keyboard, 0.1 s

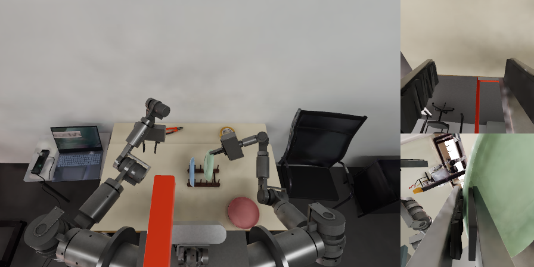R 98 1192 660, -92 37 -16, 40 86 -31, 4. L -259 1172 664, -12 92 -38, 99 11 -4, 56. Camera 1478, 2 83 56, 100 -2 0

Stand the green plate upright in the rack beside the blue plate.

R> a1 f1 j1 x4 L> x1
